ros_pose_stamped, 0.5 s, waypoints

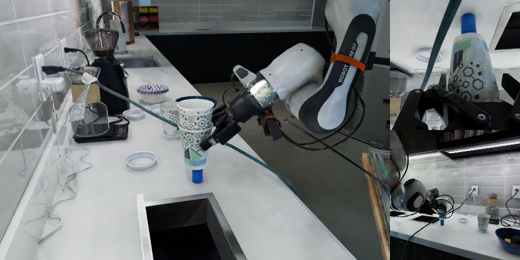R 552 290 122, 69 36 -62, -46 89 0, 84. Camera 299 943 443, 35 -85 -39, -93 -38 0
pose: {position: {x: 0.5516, y: 0.2902, z: 0.1218}, orientation: {x: -0.214, y: 0.875, z: 0.101, w: 0.422}}
gripper: {position: 0.0840}

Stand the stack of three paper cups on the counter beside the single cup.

pose: {position: {x: 0.5541, y: 0.2863, z: 0.1220}, orientation: {x: -0.212, y: 0.875, z: 0.101, w: 0.424}}
